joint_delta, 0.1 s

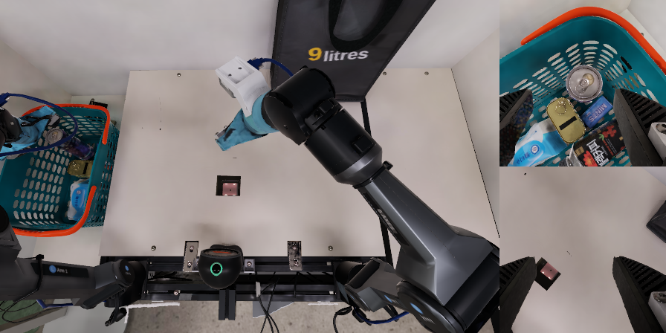R joints 38 95 -95 0 68 1, 325 -16 374, 35 30 -89, 63 -77 -1, 78. L joints 30 105 -73 20 34 -36, 370 563 221, 32 43 -85, 79 -61 -1, 78. Camera 92 -33 827, 29 1 -96, 0 -100 -1

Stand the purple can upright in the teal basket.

R500500500500500500501 L492444487469566537501
